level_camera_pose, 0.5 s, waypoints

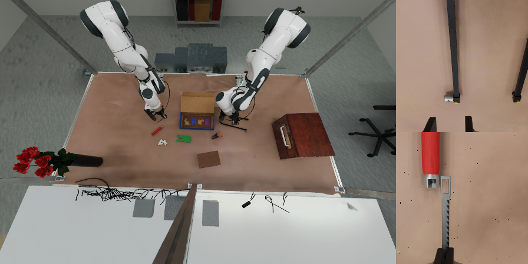R -329 976 466, 0 100 0, -68 0 73, 6. L 335 933 395, 56 81 -17, 29 0 96, 30. Camera 1063, -1 95 31, 100 1 0
R418744366500600500432500573006 L584733349556581483529500596030

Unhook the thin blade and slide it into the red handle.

R427756367500600500431500573000
